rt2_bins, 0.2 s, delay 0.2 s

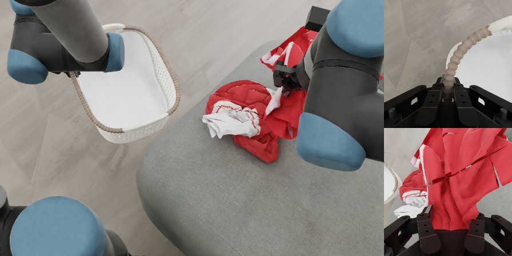R 452 147 185, 24 20 -95, 45 -89 -7, 49. L 290 689 -86, 12 5 -99, 86 -50 8, 7. Camera 10 -2 812, 36 34 -87, 69 -73 0

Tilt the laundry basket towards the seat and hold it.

0 121 94 113 129 127 103 220 129 120 141 134 129 136 255
